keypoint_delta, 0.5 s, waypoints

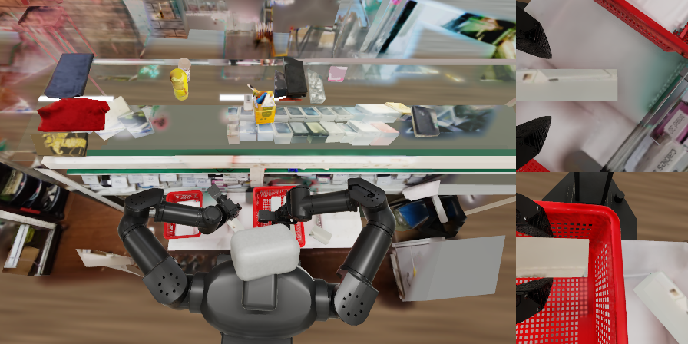R 77 1210 183, -26 94 -22, -3 22 97, 51. L -139 1199 275, -7 99 9, 78 0 63, 75. Camera 1280, 0 92 40, 100 0 0

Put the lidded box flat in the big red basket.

R501528499499509536502493466 L496542503494502496502500500
